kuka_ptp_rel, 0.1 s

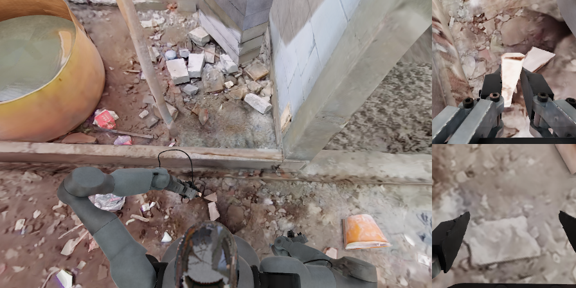R joints -59 20 -40 102 122 45 52, 144 -517 107, 12 -54 -83, -92 -37 10, 85. L joints -50 -49 122 -107 -38 -13 18, 357 68 329, -4 -61 -79, -87 41 -27, 17. Camera 70 -11 1577, 43 0 -90, 3 -100 1

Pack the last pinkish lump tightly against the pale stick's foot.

R: PTP_REL {A1 -4.38, A2 -0.30, A3 5.09, A4 -1.03, A5 1.27, A6 -0.27, A7 -1.64}
R: GRIP(85.9)
L: PTP_REL {A1 2.67, A2 -1.19, A3 -1.05, A4 1.35, A5 -2.23, A6 -0.01, A7 -0.88}
L: GRIP(0.0)
